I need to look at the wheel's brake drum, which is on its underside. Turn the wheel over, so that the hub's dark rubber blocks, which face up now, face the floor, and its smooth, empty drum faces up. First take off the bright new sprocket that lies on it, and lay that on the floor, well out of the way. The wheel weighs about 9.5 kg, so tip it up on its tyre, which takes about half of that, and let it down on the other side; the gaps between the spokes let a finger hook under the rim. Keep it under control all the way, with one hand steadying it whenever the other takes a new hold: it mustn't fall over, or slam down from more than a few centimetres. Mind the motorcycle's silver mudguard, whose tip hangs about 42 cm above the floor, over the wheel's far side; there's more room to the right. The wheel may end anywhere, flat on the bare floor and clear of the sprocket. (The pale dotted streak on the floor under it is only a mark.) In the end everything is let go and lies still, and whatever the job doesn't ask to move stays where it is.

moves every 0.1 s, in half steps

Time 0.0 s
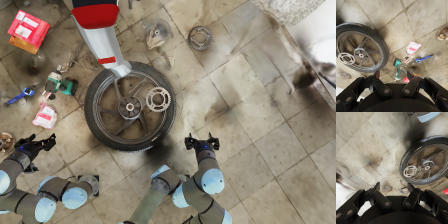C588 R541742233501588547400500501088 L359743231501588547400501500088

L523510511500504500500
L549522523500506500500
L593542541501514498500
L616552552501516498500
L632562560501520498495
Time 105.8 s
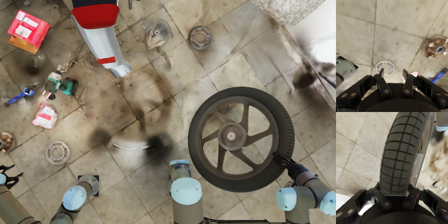C588 R642748206498593537408483536084 L288803175528591529428500569064

R504504501
R502502501503500503490
R504504501
R504506501
R505504503502498501490
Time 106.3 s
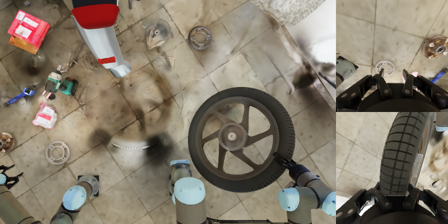C588 R644750205496592538409481536084 L288803175528591529428500569064

R503502503
R502502501
R500500502502500501490
R502502501
R502502501
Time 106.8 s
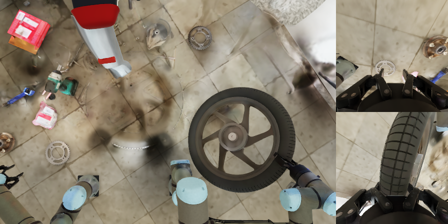C588 R645752204495592539409480536084 L288803175528591529428500569064

R501500504
R501500504502500501490
R500502502
R500502502
R499498504
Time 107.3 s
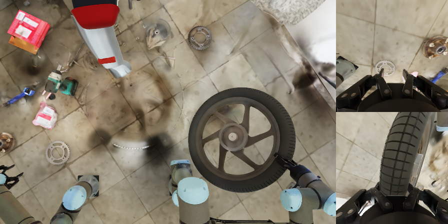C588 R646753204494592539409479536084 L288803175528591529428500569064

R499498504
R499500504500498502490
R501500504
R500500502
R499498502
R500500502502500501490
hold
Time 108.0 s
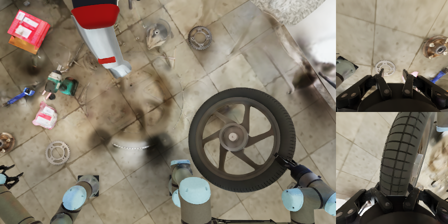C588 R647754204493592539409478535084 L288803175528591529428500569064

hold
R497496505
R497496505
R497496505
R497496505
R497496505
R497496505
R497496505
R497496505
R497496505
R497496505
R497496505
R497496505
R497496505
R499498504
R501500504
R505506503503500503490
R506508500
R510512500503500505490
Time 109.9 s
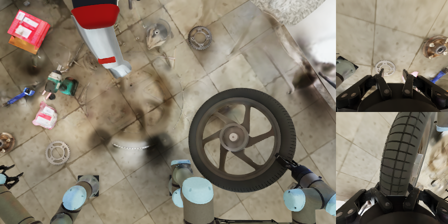C588 R649756203491591540410476536084 L288803175528591529428500569064

R510512500
R514516499503500505490
R514516499503498505490
R514518497504498507490
R512516499503498505490
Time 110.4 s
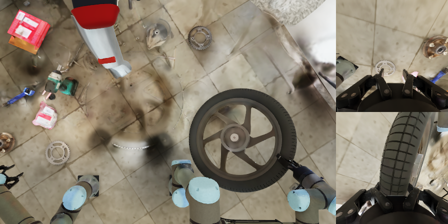C588 R653760202487590542411471535084 L288803175528591529428500569064

R512516497503500505490
R512516499503500505490
R512516499503500505490
R512516499503500505490
R512516499503500505490
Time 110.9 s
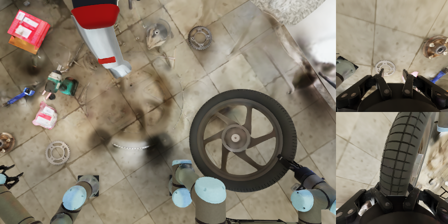C588 R656765200484589543412467534084 L288803175528591529428500569064

R512518499503500505490
R512516499503500505490
R512516499503500505490
R512516499504500507490
R512516499503500505490
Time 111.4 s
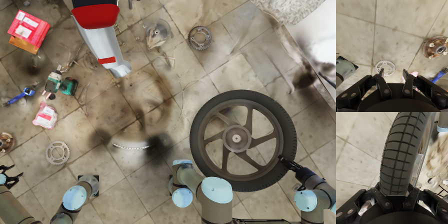C588 R660770199480587545414463534084 L288803175528591529428500569064

R510516500503500505490
R510516500503500505490
R512518499503498505490
R510518500503498505490
R510516500503500505490
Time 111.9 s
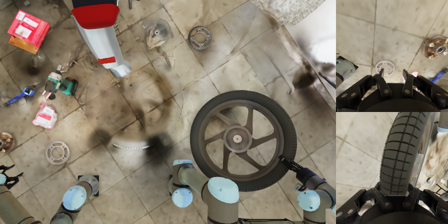C588 R663775198476585546415459533084 L288803175528591529428500569064

R510516500501500506490
R510518500501500506490
R510516500503500505490
R510518500503500505490
R510518500503500505490
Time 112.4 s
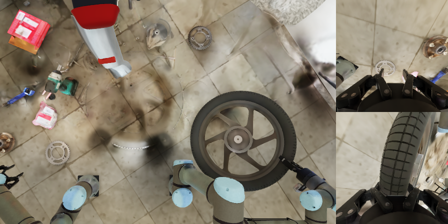C588 R666781197473584547417454533084 L288803175528591529428500569064

R511516501503500505490
R510516500503500505490
R510516500503500505490
R508516500503500505490
R508516500503500505490
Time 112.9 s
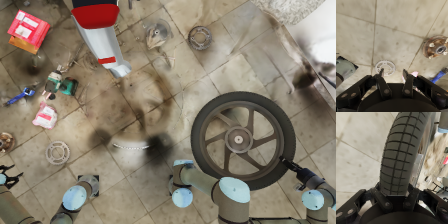C588 R668786195469582549419450532084 L288803175528591529428500569064

R511516501503500505490
R509516502503500505490
R509516502503500505490
R504508501
R504508501
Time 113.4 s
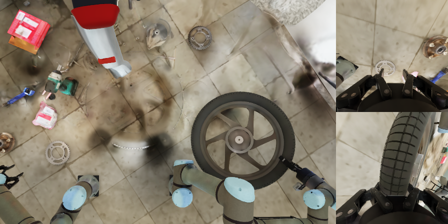C588 R670791195466580550421447531084 L288803175528591529428500569064

R504506501503500503490
R507510502
R503504503
R501500504
R503502503502500501490
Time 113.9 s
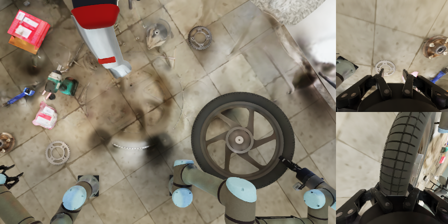C588 R671793194465579550422445531084 L288803175528591529428500569064

R504506501
R502504501503500503490
R501500504
R501500504
R501500504
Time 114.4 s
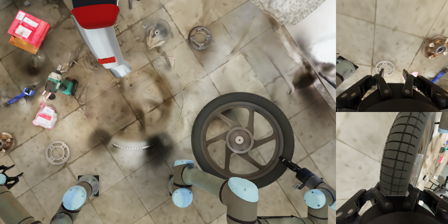C588 R672795194463578551423444530084 L288803175528591529428500569064

R503500503502500501490
R503500503
R501500504
R501498504
R501498504500500502490
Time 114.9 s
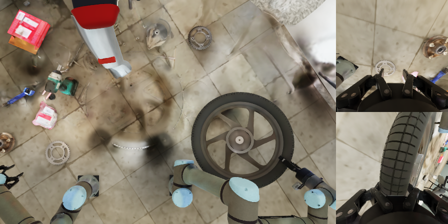C588 R673797194463577551423443530084 L288803175528591529428500569064

R500498502
R500498502
R501498504
R501498504
R501498504502500501490
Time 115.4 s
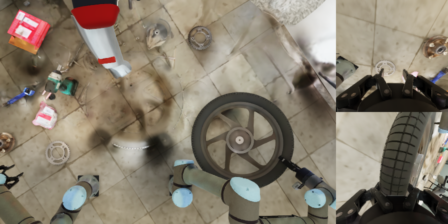C588 R673798194462577551424442530084 L288803175528591529428500569064

R500498502
R500498502
R500498502
R501496504
R501496504
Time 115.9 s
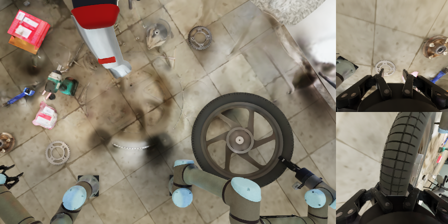C588 R673799193461576552425441530084 L288803175528591529428500569064

R499494504
R499492504
R499492504
R499492504
R499492504
R499492504
R499492504
R499492504
R499492504
R499492504
R499492504
R501496504
R501498504502500501490
R503504503
R505508503503500503490
R506512500501500506490
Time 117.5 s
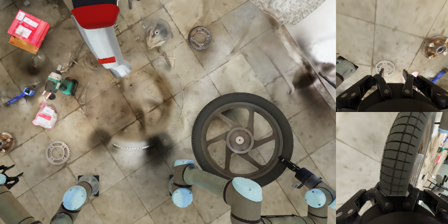C588 R674801193460575552425440529084 L288803175528591529428500569064

R506518500503500505490
R506518500503500505490
R506518500503500505490
R509520502503500505490
R506518500503500505490
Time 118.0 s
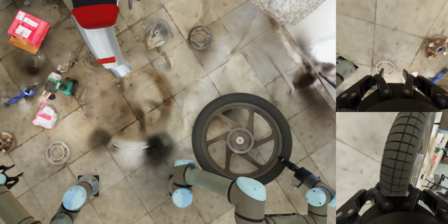C588 R676807193456572554428436528084 L288803175528591529428500569064

R506518500503500505490
R506518500503500505490
R506518500503500505490
R506518500503500505490
R506518500503500505490
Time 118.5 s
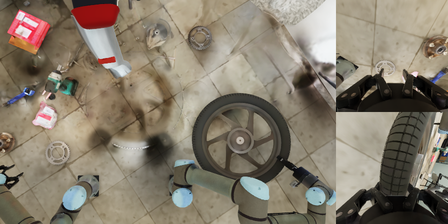C588 R678813192453569555431433527084 L288803175528591529428500569064

R506518500503500505490
R506518500503500505490
R506518500501500506490
R506518500503502505490
R506518500503502505490
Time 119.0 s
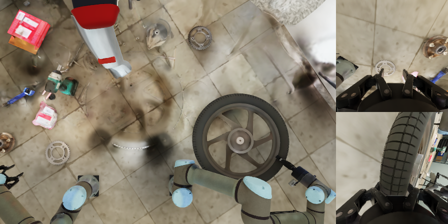C588 R679819191450566556434429526084 L288803175528591529428500569064

R506518500
R507518502503500505490
R504518501
R504520501503500505490
R502508501
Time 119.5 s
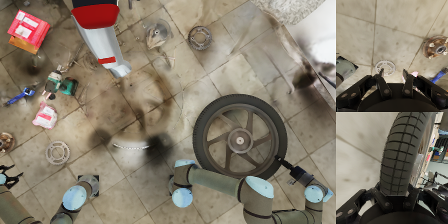C588 R680825191448563557437426525084 L288803175528591529428500569064

R505510503501500504490
R505506503501500504490
R505508503
R502506501503500503490
R502506501
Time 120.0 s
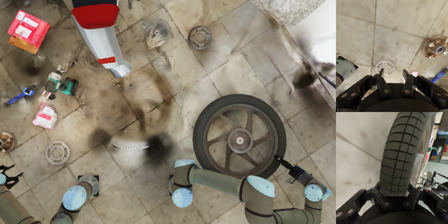C588 R680829191446561558439424524084 L288803175528591529428500569064

R502508501
R502502501500500502490
R502504501
R502504501503500503490
R502502501
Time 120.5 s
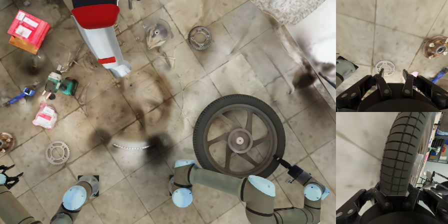C588 R681832191445560558441423523084 L288803175528591529428500569064

R502502501
R502498501
R502498501
R503498503500502502490
R503498503
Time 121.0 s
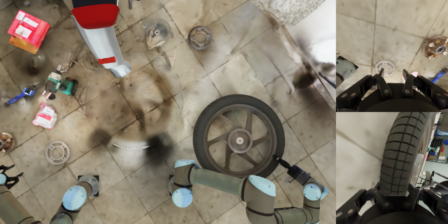C588 R681833191444559558442422523084 L288803175528591529428500569064

R503498503
R502496501
R502498501
R502498501
R503498503502500501490
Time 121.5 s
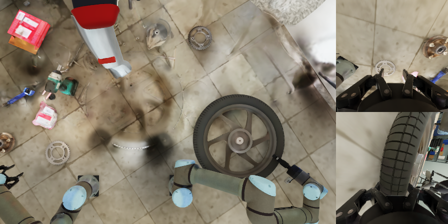C588 R681835191444558559442421523084 L288803175528591529428500569064

R500500500500500500490
R500500500
R498494500
R498478500
R498478500500500500514
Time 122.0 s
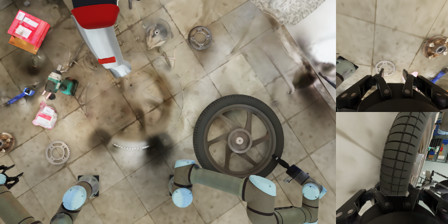C588 R681836190444558559443421523084 L288803175528591529428500569064

R500500500
hold
hold
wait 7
R501496498
R503496497
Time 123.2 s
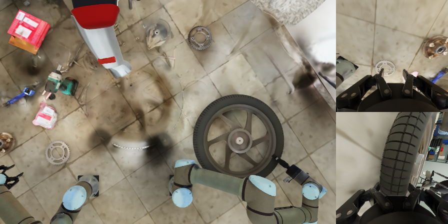C588 R681836190444558559443421523088 L288803175528591529428500569064

R508492492
R512490489
R516486482
R517484479
R521480476
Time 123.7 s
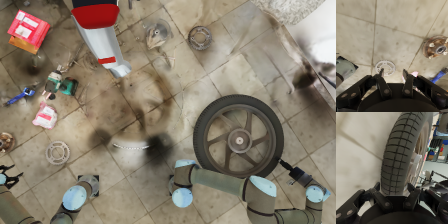C588 R684832187444558559442422523088 L288803175528591529428500569064

R521480476
R523466476
R524452473
R516438482
R506434490
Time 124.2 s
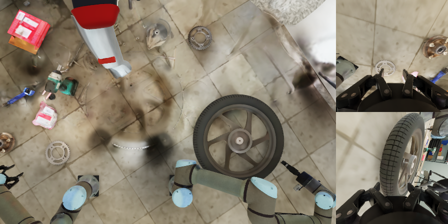C588 R688822183444558559442421523088 L288803175528591529428500569064

R496436501
R495436505
R495456505
R498468507
R499486502
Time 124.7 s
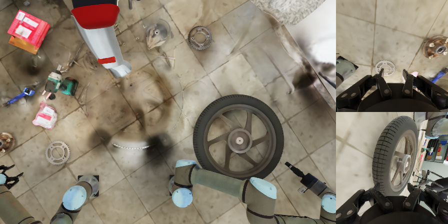C588 R687811184444558558442421523088 L288803175528591529428500569064

R500492502
hold
hold
hold
hold
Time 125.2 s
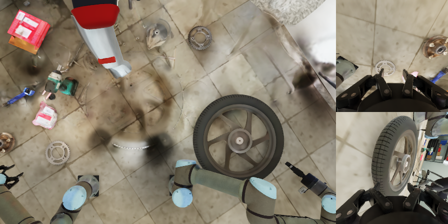C588 R687811184444558559442422523088 L288803175528591529428500569064

hold
hold
hold
hold
hold
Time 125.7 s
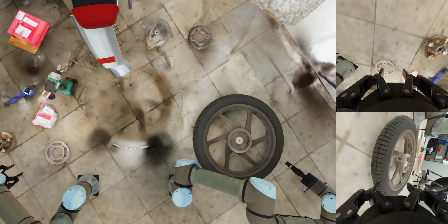C588 R687811184444558559442422523088 L288803175528591529428500569064

hold
hold
hold
hold
hold
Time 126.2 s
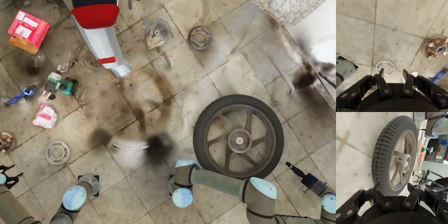C588 R687811184444558559442421523088 L288803175528591529428500569064

done
